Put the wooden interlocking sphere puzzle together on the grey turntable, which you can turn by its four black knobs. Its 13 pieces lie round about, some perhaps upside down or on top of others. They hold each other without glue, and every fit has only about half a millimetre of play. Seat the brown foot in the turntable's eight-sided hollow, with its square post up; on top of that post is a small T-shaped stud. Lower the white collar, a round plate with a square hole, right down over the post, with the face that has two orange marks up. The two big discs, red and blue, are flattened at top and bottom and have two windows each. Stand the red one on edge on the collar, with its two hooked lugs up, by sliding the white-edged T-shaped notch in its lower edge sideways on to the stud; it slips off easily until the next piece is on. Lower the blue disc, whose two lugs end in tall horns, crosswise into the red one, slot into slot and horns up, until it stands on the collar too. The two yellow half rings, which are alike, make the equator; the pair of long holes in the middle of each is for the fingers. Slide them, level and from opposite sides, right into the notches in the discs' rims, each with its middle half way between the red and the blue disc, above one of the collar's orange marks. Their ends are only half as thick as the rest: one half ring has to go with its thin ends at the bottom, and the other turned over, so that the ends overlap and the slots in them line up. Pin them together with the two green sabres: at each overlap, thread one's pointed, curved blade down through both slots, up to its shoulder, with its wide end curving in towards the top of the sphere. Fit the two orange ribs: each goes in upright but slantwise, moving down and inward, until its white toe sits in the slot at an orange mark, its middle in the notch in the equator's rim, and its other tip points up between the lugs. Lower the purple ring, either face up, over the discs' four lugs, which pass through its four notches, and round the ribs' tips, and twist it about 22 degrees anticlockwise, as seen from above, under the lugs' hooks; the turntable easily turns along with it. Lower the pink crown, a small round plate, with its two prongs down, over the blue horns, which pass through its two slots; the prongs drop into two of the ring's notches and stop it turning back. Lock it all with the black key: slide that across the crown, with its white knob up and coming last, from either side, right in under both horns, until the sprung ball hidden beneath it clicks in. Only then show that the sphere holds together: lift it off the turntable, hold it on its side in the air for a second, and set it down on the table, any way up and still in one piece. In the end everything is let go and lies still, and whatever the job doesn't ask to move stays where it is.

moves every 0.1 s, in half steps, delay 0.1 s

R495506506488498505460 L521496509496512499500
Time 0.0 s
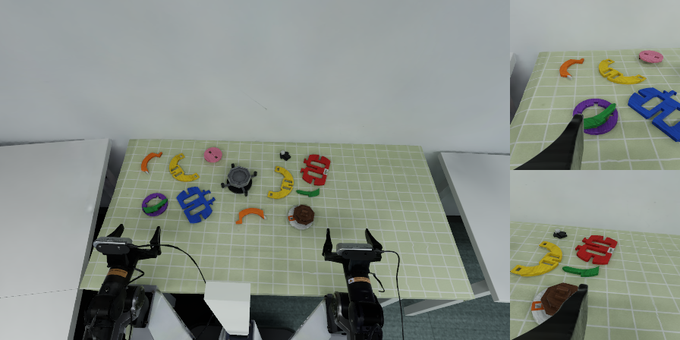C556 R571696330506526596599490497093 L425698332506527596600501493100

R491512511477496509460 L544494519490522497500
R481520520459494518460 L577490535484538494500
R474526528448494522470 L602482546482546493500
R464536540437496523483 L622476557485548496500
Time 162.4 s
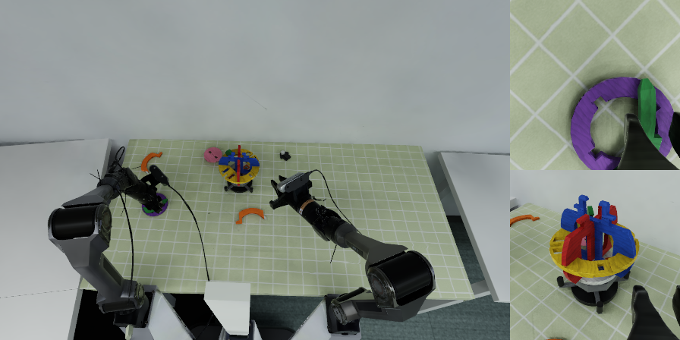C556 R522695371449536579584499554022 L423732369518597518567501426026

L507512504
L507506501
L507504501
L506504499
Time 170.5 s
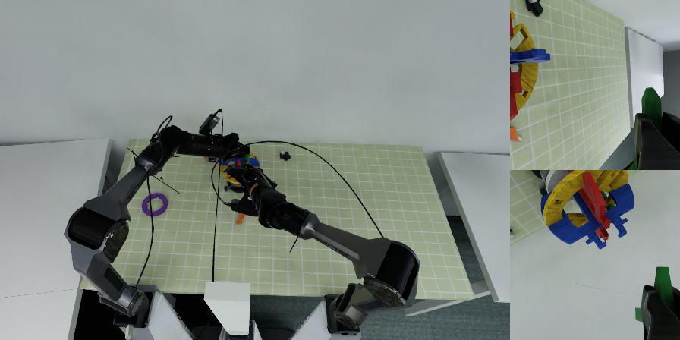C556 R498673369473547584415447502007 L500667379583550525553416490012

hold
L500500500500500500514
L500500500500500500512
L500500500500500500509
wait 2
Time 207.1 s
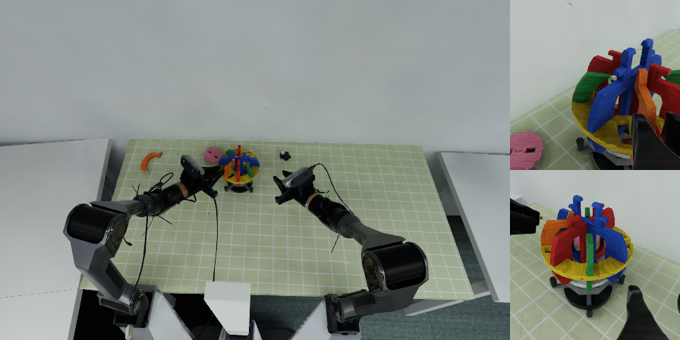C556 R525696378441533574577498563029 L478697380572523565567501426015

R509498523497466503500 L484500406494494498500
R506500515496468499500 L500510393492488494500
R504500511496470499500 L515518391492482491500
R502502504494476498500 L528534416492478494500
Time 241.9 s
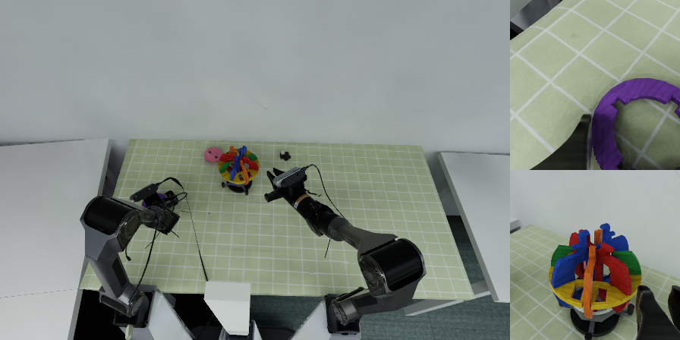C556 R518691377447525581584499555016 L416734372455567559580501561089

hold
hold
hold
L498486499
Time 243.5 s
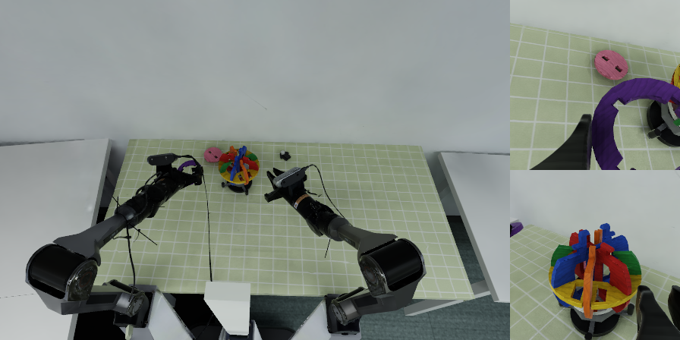C556 R518691377447525581584499555016 L459692384532556576594475479089

L635438526506590521490
L627454525505588525490
L622462526508588528490
L610478524510584532490
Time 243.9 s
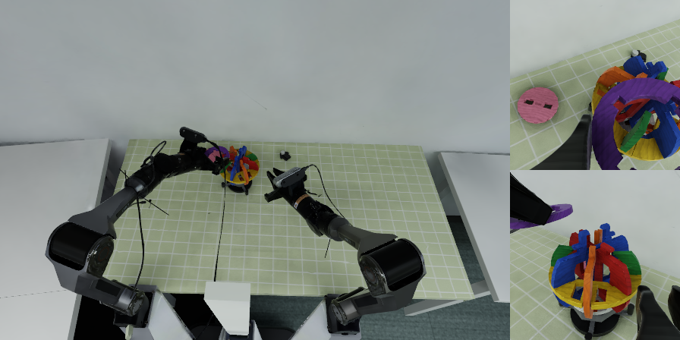C556 R518691377447525581584499555016 L481684390558560556576487436089

L603490520510580532490
L574504512508560525490
L545514506506542518490
L518514500502524510490
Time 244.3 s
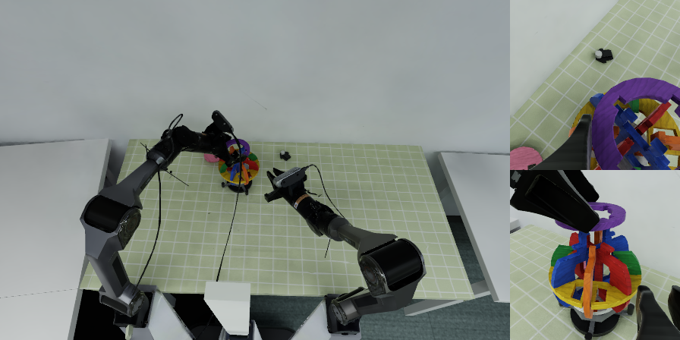C556 R518691377447525581584499555016 L494686395565567537550499414089

L505510497502514504490
L501500493502508501490
L499492494503506500490
L501492493
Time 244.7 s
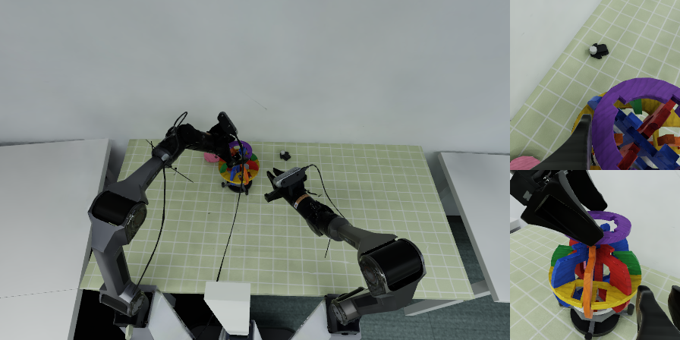C556 R518691377447525581584499555016 L495688395565568534546500411089

L501492493
L501492493
L499492494
L499492494
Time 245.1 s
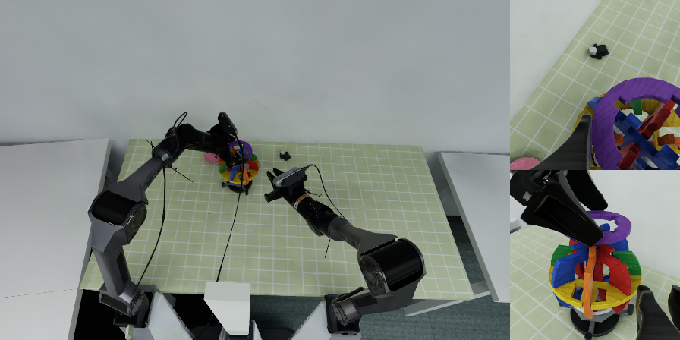C556 R518691377447525581584499555016 L495688395565568534545501411089

L501494493
L498494496
L500494497
L498496499
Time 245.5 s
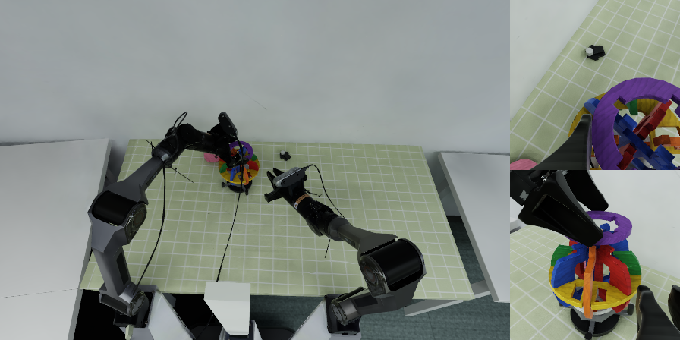C556 R518691377447525581584499555016 L495687394566568533544500410089

hold
hold
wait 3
L498504499
L498508499
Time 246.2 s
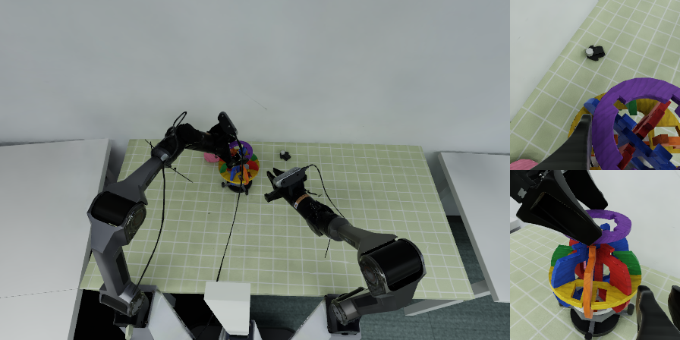C556 R518691377447525581584499555016 L495687394566568533544500410089

L497510500
L497512503
L498510506
L498512506
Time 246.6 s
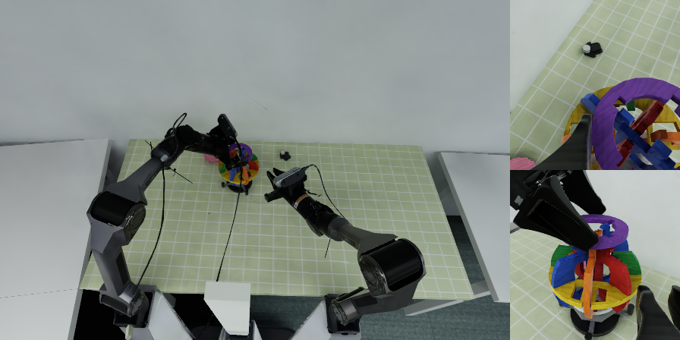C556 R518691377447525581584499555016 L495689393566568532544500410089

L498514506
L498514506
L498510506
L501506506
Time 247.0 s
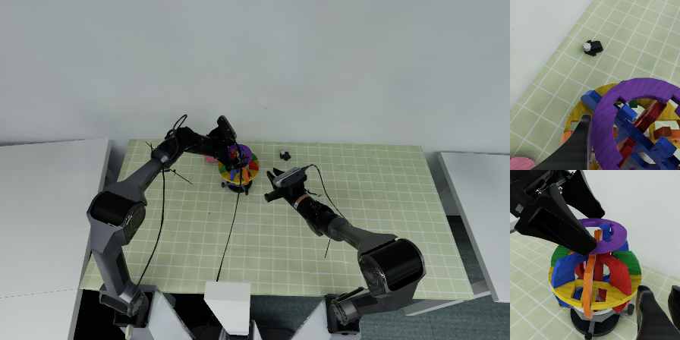C556 R518691377447525581584499555016 L494691393566568532544500410089

L501504506
L501504506
L499502507
L501502506
L502502504
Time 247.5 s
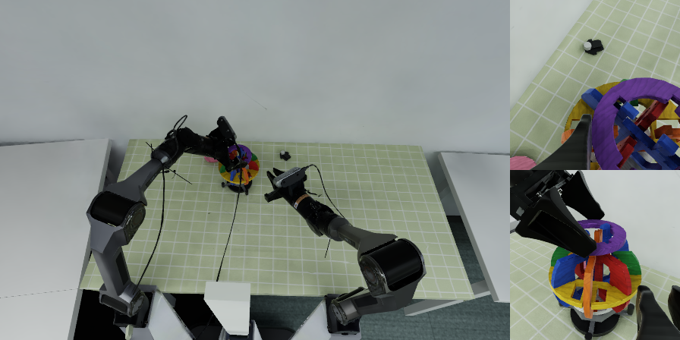C556 R518691377447525581584499555016 L494691394566568533544500410089

hold
hold
hold
hold
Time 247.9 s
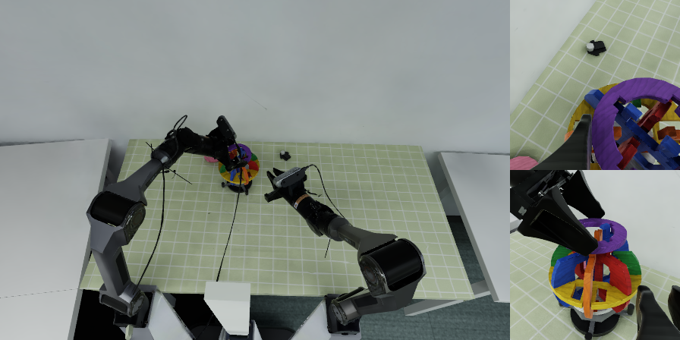C556 R518691377447525581584499555016 L494691394566567533545501411089

L500506500
L500510500
L503512500
L503514500
L501516498
L503518497
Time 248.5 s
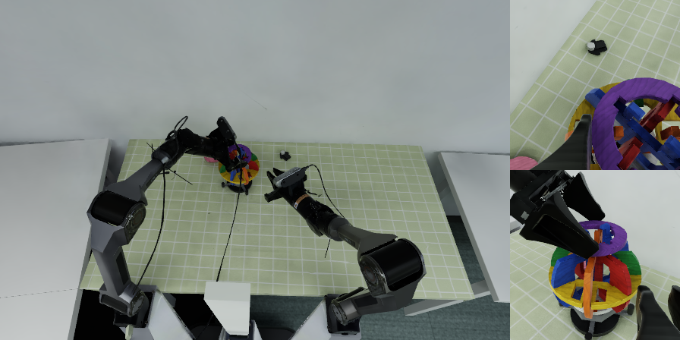C556 R518691377447525581584499555016 L494692395566567534545501411089

L501522498
L501526496
L501524496
L500516497
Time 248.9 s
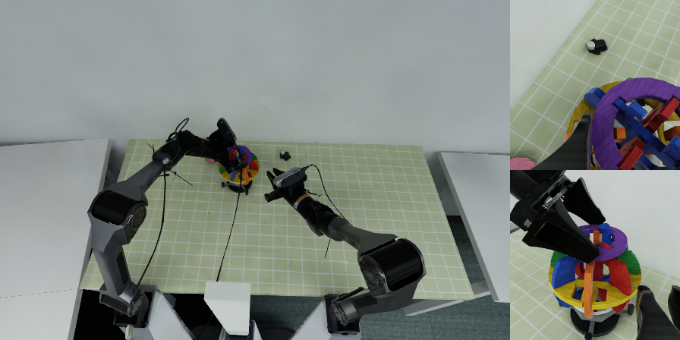C556 R518691377447525581584499555015 L494694395566567534545501411089

L500510497
L501506496
L501506496
L500506497
L500504497
L501504498
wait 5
R490522500494500498507
R478544498488500495507
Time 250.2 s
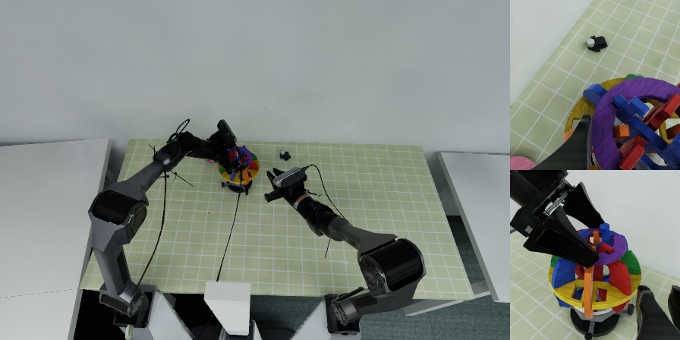C556 R517692377447526581584499555018 L494695394566567534545501411089

R465578495481502492500
R457598496475504490500
R454610496473504485500
R451610496473504483500
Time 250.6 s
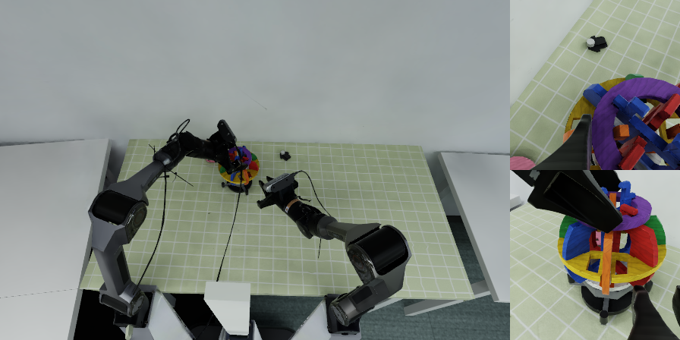C556 R511708375449539576583501555022 L494695394566567534545501411089

R457596498479504485500
R463582498482504488500
R473558501488504490500
R479542501491504492500
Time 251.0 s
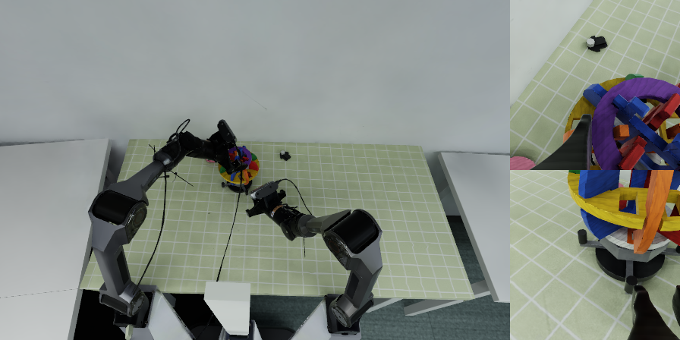C556 R504723374454552572584500554022 L494695394566567534545501411089

R487520503495504496500
R493508502
R497500503
R497498503
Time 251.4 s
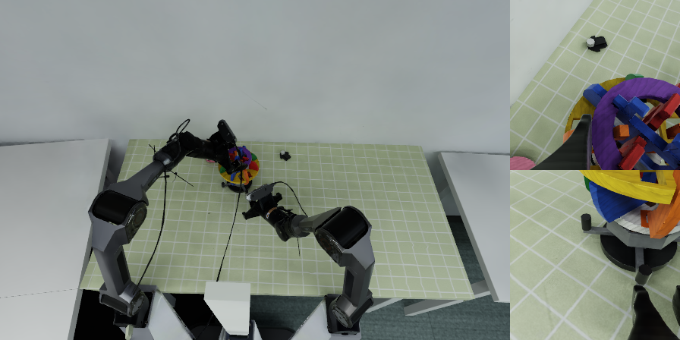C556 R503726373456554571585499553022 L494695394566567534545501411089

R496496505
R496496505
hold
hold
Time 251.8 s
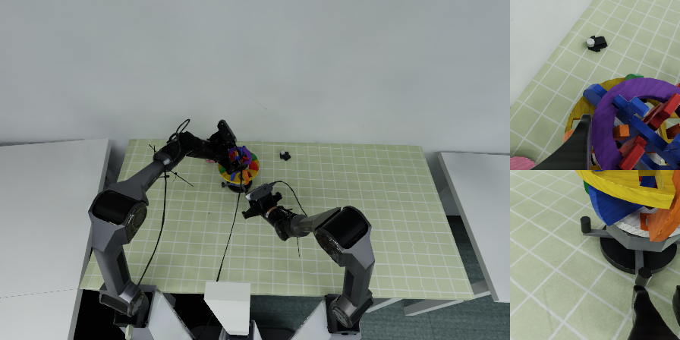C556 R503726374456554572585499553022 L494695394566567534545501411089

hold
hold
R493510515
R484518528
